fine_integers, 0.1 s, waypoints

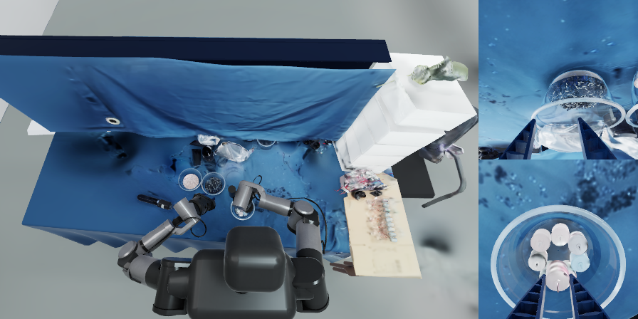R 319 -3 76, 0 0 -100, -65 -76 0, 23. L 371 173 112, 45 -22 -87, 43 90 -1, 40. Camera 72 7 1363, 38 1 -92, 1 -100 0
31897,-338,7605,-29437,10888,-39,2253,37070,17325,11210,5744,25685,-1624,3955

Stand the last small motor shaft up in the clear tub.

31999,-544,6779,-29476,10893,21,1230,37116,17369,11268,5718,25689,-1609,4002
